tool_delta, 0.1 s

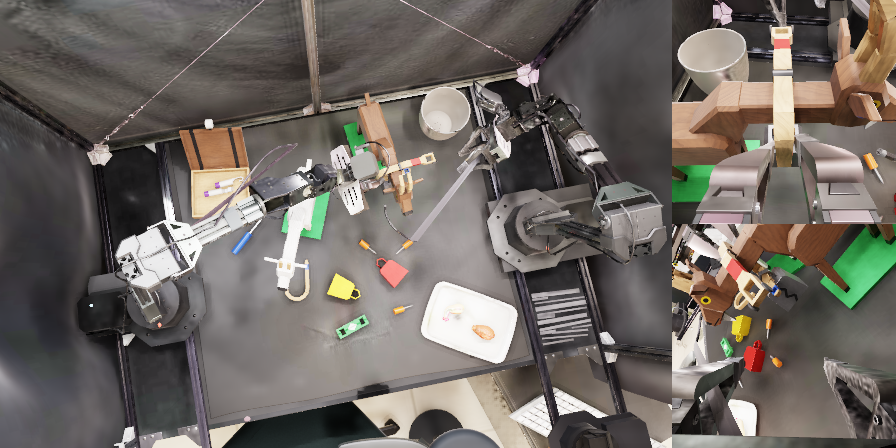R 299 1151 329, -75 57 -34, 20 68 70, 68. L 104 1153 290, 73 64 22, 29 0 -96, 13. Camera 1346, 1 99 15, 100 -1 0

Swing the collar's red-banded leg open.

R489505504505500521501 L501507498499501501487
